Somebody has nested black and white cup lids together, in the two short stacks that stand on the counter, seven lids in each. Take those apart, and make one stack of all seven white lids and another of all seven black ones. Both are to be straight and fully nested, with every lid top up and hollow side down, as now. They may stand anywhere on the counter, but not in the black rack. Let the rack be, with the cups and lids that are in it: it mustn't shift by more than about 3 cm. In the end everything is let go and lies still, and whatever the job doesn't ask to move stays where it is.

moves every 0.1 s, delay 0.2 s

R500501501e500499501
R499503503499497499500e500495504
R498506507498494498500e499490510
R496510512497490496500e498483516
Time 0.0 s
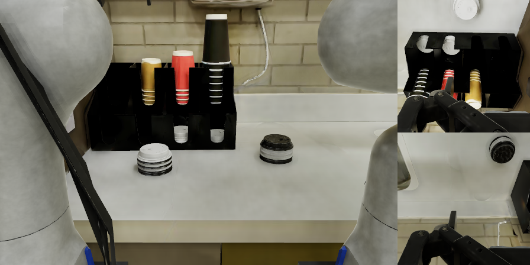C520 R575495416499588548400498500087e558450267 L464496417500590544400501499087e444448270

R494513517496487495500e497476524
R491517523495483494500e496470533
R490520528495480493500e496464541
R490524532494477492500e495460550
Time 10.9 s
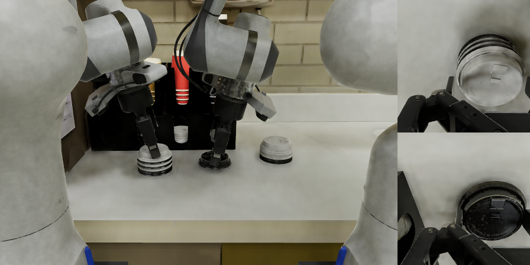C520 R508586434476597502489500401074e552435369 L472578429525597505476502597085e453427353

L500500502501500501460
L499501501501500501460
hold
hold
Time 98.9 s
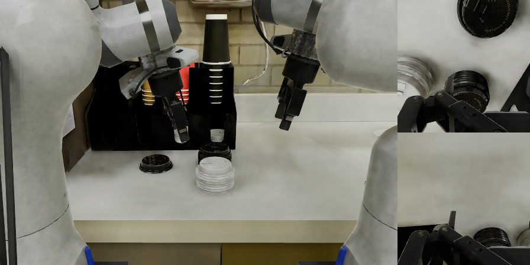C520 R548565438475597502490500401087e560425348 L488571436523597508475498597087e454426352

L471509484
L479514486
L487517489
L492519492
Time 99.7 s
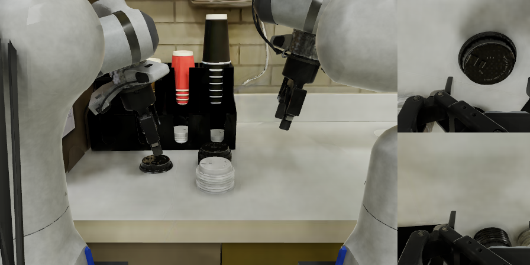C520 R548565438476597503490500401087e560425348 L473579432524597506476500597087e453427355

L501511501
L501510502
L500510502
L500507502
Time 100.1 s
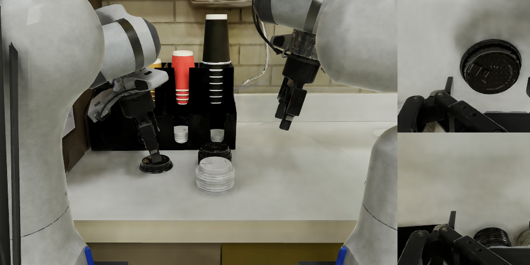C520 R548565438476597503490500401087e560425348 L472582431524597506476500597087e454429358

L500504502
L500502501
hold
hold
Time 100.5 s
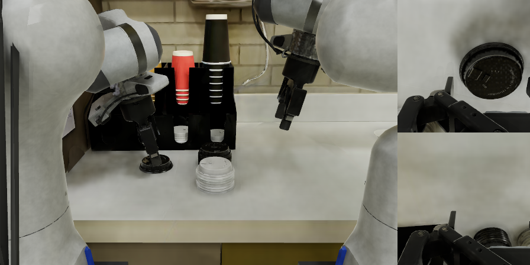C520 R548565438476597503490500401087e560425348 L472584431524597506476500597087e455429360

hold
L500506503
L500512506
L500513506
L500512504
L500508503499500501460
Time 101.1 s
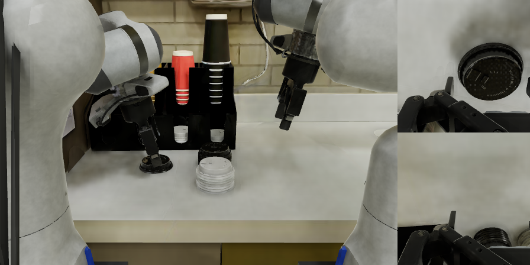C520 R548565438476597503490500401087e560425348 L472585432524597506476500597087e455430362

L500504502500500501460
L500501502500500500460
L500500501500500500460
L500500501500499500460
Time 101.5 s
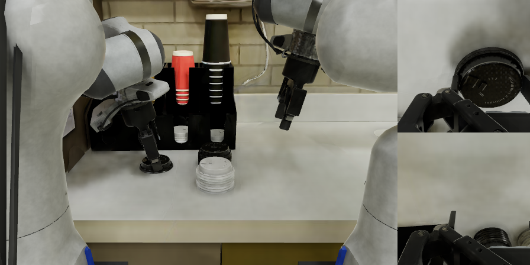C520 R548565438476597503490500401087e560425348 L472588432524597506476500597076e456432365

L500500500500500500460
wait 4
L500488498
L499477495
L502462495
L504450492
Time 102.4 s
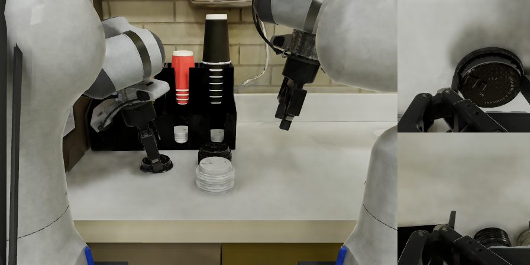C520 R548565438476597503490500401087e560425348 L472587433524597506476500597076e456431364

L520443490
L535442488
L546453488
L550466488
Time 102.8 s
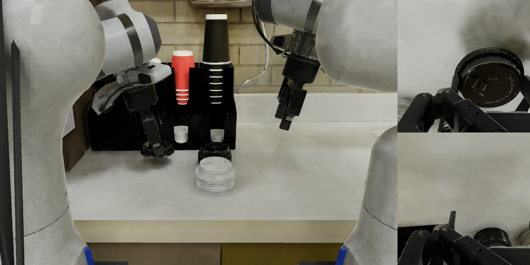C520 R548565438476597503490500401087e560425348 L474577436523597507477498597076e453428356

L545479488497498500490
L543489490497498501490
L544494494497498501490
L540496497497499501490
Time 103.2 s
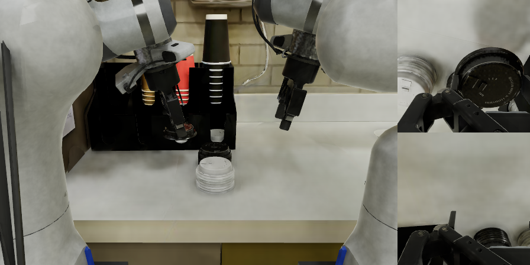C520 R548565438476597503490500401087e560425348 L489567435525597508477498597076e453425348

L538500499497499501490
L533504500497499502490
L528506500497499502490
L521506500498498502490
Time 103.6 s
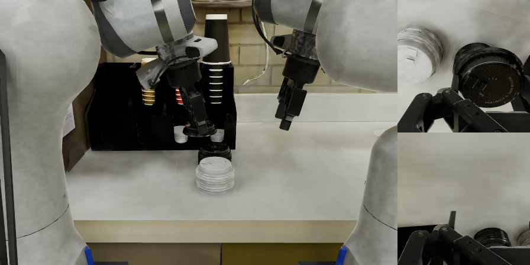C520 R548565438476597503490500401087e560425348 L501565434525596507477499597076e455426348

L515508501498498502490
L510510501499498502490
L507511501
L506510500
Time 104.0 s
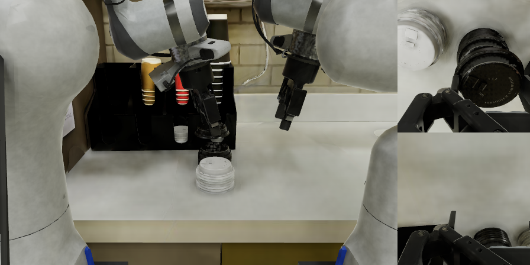C520 R548565438476597503490500401087e560425348 L507567434525597506477500597076e458427351

L505510499
L505510499
L504510499
L504509499
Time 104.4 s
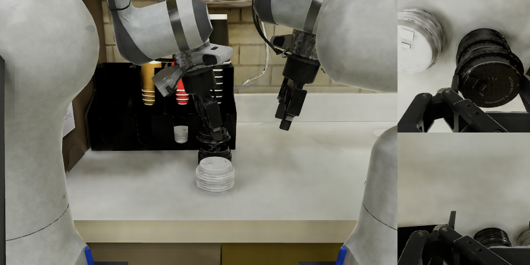C520 R548565438476597503490500401087e560425348 L508570435525597506477500597076e459428354

L504506500
L504503500
L504501500
L504500499
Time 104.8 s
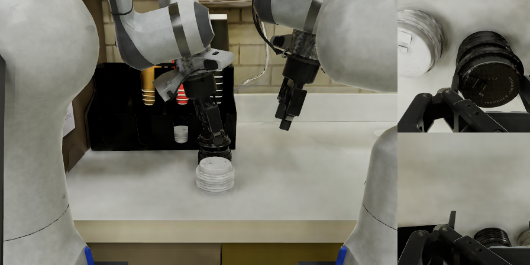C520 R548565438476597503490500401087e560425348 L508572434524597506476500597076e460429356

L503500499
L503500499
L502500499
L502500499
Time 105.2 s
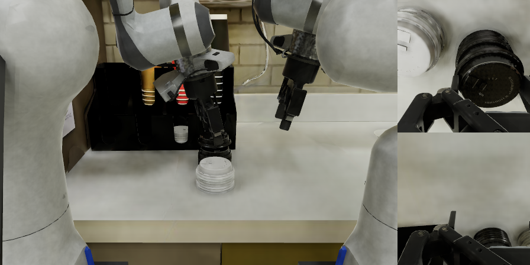C520 R548565438476597503490500401087e560425348 L509572435524597506476500597076e461429356

L502500499
L502500499
L502500499
hold
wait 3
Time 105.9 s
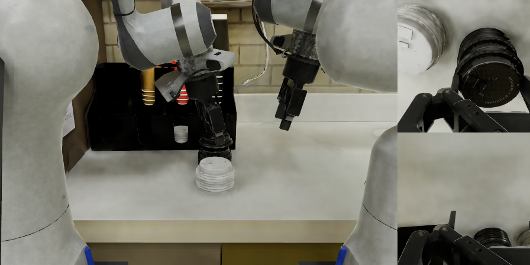C520 R548565438476597503490500401087e560425348 L509572434524597506476500597076e461429356

hold
hold
hold
hold
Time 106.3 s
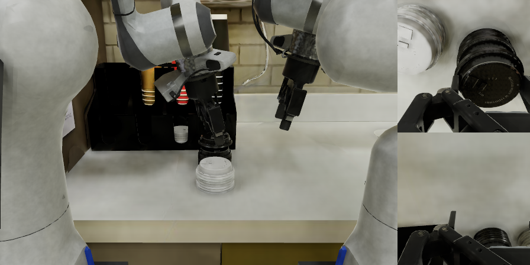C520 R548565438476597503490500401087e560425348 L509572434524597506475500597076e461429356

L501506501
L502513503
L502517503
L502519502
L502514501500502500514
L502508501500503500512
L502503501501503499512
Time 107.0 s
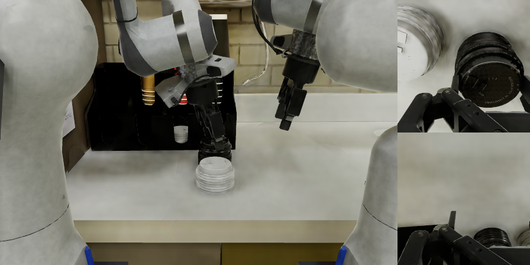C520 R548565438476597503490500401087e560425348 L509577435523597506473501596076e463430359

L502500501501503499507
hold
hold
hold
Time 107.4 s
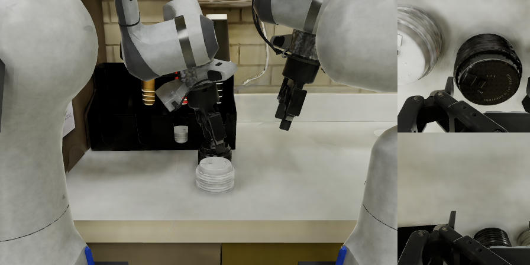C520 R548565438476597503490500401087e560425348 L509578435523597506473501596087e463431361

hold
hold
hold
hold
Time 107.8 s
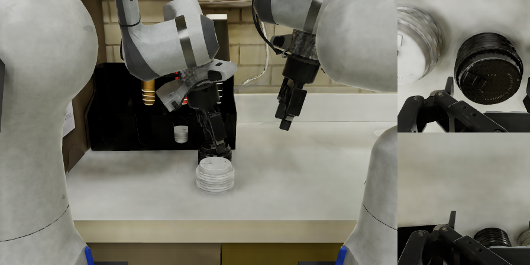C520 R548565438476597503490500401087e560425348 L510578435523597506475500597087e464431361

L498489500
L497479498
L495468496
L491458493
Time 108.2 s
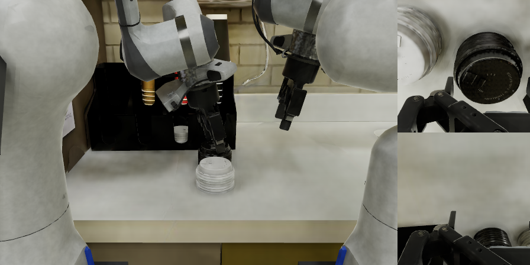C520 R548565438476597503490500401087e560425348 L510578435524597506476500597087e463431361

L476461486
L461467480
L461479477498498502500
L456487474498499502500
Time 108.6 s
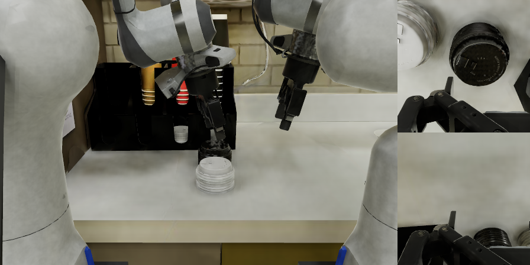C520 R548565438476597503490500401087e560425348 L509569437525596507477499597087e460428355

L454492472
L454494473498501502500
L451494473
L452494473
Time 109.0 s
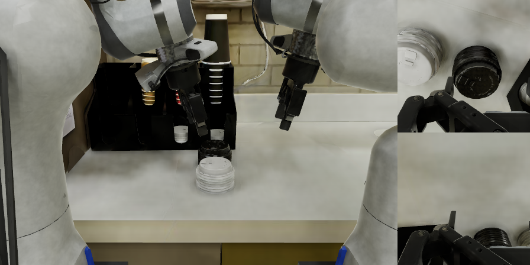C520 R548565438476597503490500401087e560425348 L499566434524597508474498597087e455426349

L456493473
L467493476
L473493478
L477493480
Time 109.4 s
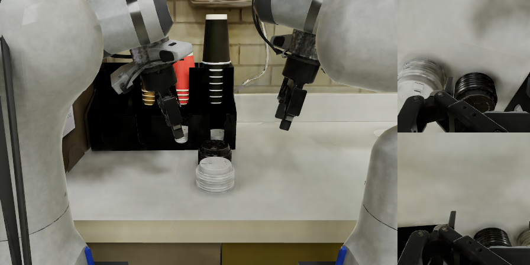C520 R548565438476597503490500401087e560425348 L484567430523597508474498597087e451424343

L479494481
L480495482
L483495483
L486495484
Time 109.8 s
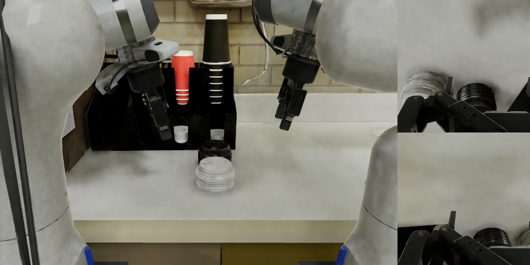C520 R548565438476597503490500401087e560425348 L478566427523597508474498597087e448424340

L488495485
L489495485
L488496485
L489496485
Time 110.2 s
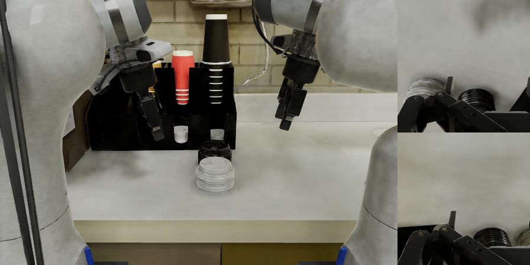C520 R548565438476597503490500401087e560425348 L475566426523597508474498597087e447423338

L491496486
L494496487
L496495488
L497496489
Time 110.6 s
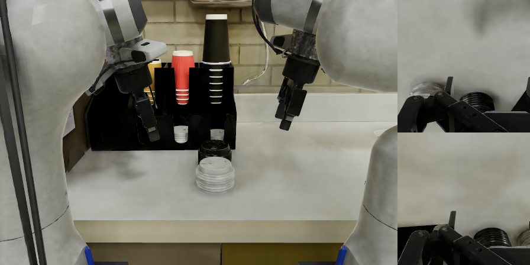C520 R548565438476597503490500401087e560425348 L472566425523597508474498597087e446423337

L497496489
L497496489
L497496489
L497496489
L497496491
L499496493
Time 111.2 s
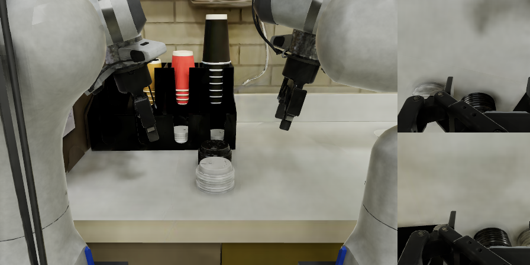C520 R548565438476597503490500401087e560425348 L472566425523597508475499597087e446423337

L500498496
L501499497
hold
hold
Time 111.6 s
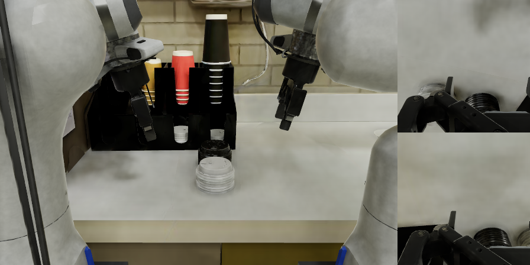C520 R548565438476597503490500401087e560425348 L471565423524597506476499597087e445423334

hold
hold
hold
hold
hold
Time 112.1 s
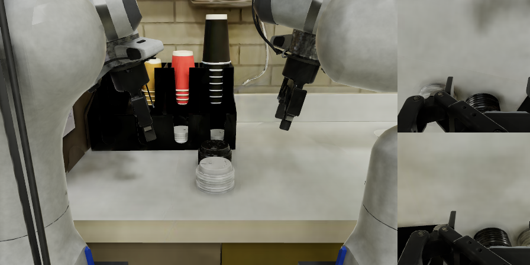C520 R548565438476597503490500401087e560425348 L471565422523597506476499597087e445423334

hold
hold
hold
hold
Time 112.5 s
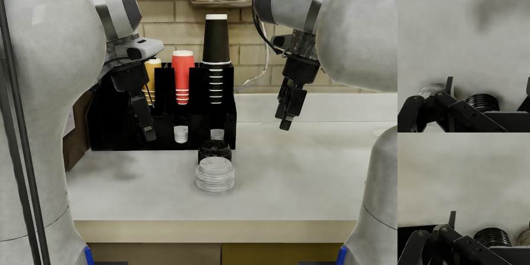C520 R548565438476597503490500401087e560425348 L471565422523597506475500597087e445423334

hold
hold
hold
hold
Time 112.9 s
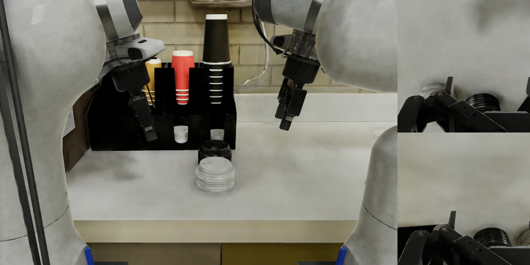C520 R548565438476597503490500401087e560425348 L471565422523597506475500597087e445423334

done
